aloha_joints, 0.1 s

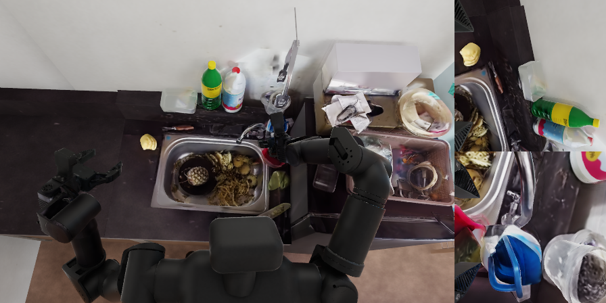R joints 60 -161 -23 -103 -147 -6 -23, 559 -157 162, 51 5 -86, 21 -98 7, 80. L joints 3 33 46 -141 -17 81 -91, 380 435 381, 75 -34 -56, -38 -92 4, 103. Camera 34 34 1329, 37 0 -93, 3 -100 1
[0.060, 0.583, 0.807, -2.459, -0.302, 1.421, -1.594, 1.00, 1.046, -2.809, -0.395, -1.791, -2.569, -0.108, -0.410, 0.78]

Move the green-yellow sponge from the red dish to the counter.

[0.060, 0.583, 0.807, -2.459, -0.302, 1.421, -1.594, 1.00, 1.146, -2.875, -0.401, -1.803, -2.746, -0.336, -0.579, 0.78]
